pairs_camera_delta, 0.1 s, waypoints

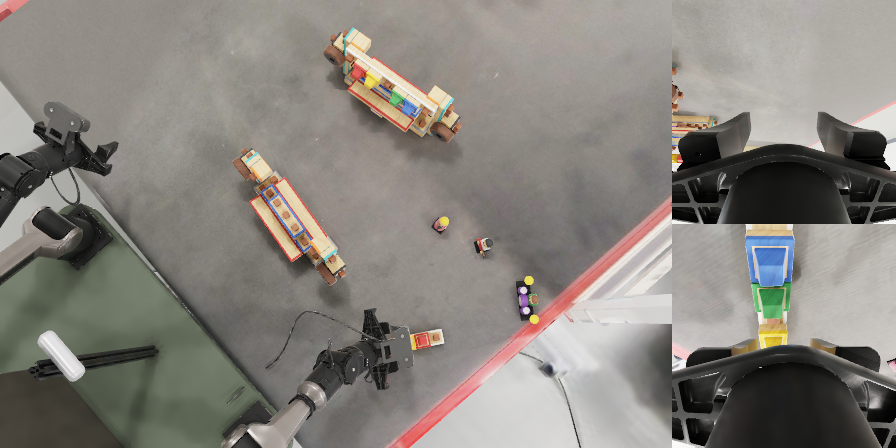R 124 251 1412, 49 -5 87, -22 -97 7, 50. L -474 -171 1321, 32 -41 86, -85 -52 7, 72. Camera 1498, 0 -14 -99

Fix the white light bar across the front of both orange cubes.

R: position x=-1 y=+4 z=+1 rotation rx=-0.7 ry=+0.4 rz=+0.1 grip=+1 | L: position x=-1 y=+0 z=+0 rotation rx=+0.2 ry=+0.1 rz=+0.4 grip=+1
